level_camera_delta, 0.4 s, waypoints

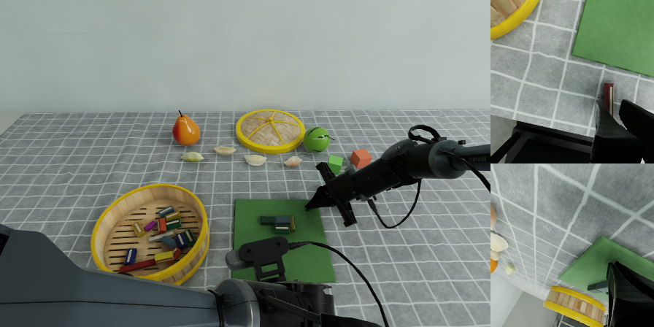R 153 488 379, -60 79 9, 31 34 -89, 0. L 35 484 164, -8 94 33, 97 0 24, 22. Camera 507, 0 68 73, 100 0 0

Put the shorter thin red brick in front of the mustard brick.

R500500500 L500506501500500500499
